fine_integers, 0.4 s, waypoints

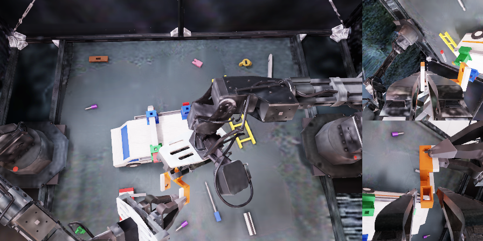R -106 25 266, -43 29 -85, -38 80 47, 25. L -162 25 253, 37 -79 -48, 52 61 -60, 6. Camera -188 29 822, 34 -2 -94, -3 -100 1
-10594,2510,26618,6840,-26322,-5788,2526,-16214,2468,25318,4302,22477,-10973,553

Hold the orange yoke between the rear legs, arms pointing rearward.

-8622,1435,29917,6770,-26401,-5869,2532,-16212,2441,25358,4315,22449,-10987,0
